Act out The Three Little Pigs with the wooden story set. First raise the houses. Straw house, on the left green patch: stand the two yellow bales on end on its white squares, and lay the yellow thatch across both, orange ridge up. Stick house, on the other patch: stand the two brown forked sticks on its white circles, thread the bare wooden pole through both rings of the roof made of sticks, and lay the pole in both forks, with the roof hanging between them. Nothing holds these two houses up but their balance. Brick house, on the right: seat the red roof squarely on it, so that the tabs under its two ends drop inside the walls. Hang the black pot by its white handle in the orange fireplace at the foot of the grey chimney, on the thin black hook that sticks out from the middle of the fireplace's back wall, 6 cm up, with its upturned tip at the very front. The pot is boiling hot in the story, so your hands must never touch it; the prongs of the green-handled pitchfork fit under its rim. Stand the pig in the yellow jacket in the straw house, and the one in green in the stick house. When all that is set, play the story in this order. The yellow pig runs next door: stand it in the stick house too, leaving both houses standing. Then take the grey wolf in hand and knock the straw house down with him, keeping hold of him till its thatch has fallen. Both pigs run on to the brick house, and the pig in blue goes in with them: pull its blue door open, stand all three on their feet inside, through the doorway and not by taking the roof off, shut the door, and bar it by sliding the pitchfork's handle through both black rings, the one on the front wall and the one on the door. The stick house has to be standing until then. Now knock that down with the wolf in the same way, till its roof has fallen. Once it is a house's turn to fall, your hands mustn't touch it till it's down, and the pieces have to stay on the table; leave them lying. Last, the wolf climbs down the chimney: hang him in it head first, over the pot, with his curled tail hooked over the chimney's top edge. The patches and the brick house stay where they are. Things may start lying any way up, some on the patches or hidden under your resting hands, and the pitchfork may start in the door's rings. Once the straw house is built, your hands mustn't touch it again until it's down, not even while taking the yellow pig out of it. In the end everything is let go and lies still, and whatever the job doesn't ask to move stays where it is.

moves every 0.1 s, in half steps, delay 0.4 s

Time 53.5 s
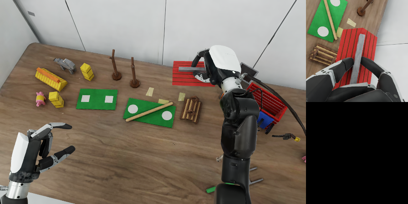C562 R536642357459587529490465593010e552650258 L445643298589526537490431571050e409673198

R564472467505512495495
R552480478505510497495
R554484477503510497495
R562486473502514500495
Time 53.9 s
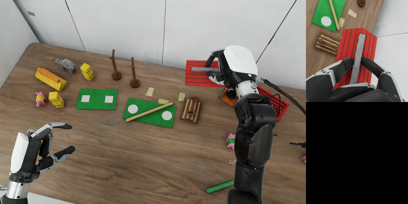C562 R544638353464587533492462592010e558650255 L445643298589526537490431571050e409673198

R569484470502516500495
R555488479502512500495
R552492478500512502495
R562494473499516504495
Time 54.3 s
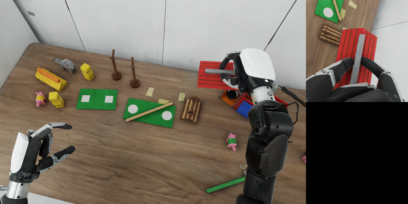C562 R554634349468587537497460592010e562651252 L445643298589526537490431571050e409673198

R573492469499520504495
R556494477499514502495
R554498477499514502495
R564500473497518505495e508504490
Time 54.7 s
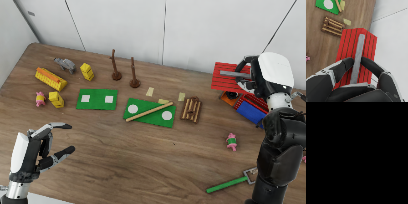C562 R566632344471586541507459591010e566652249 L445643298589526537490431571050e409673198

R577502468497522507495e509504488
R555498479499514504495
R553506480497514505495
R562512475495518505495
